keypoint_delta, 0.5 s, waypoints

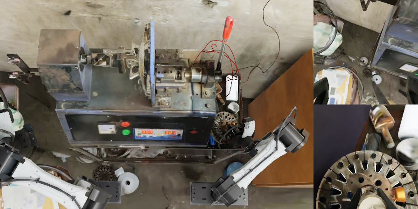R 334 1558 275, -45 52 72, 88 36 30, 16. L -421 1059 170, -17 83 53, 95 -2 32, 84. Camera 1342, 0 97 24, 100 0 0

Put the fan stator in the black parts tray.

R493499501502483510471472503 L500500500504500502496500499
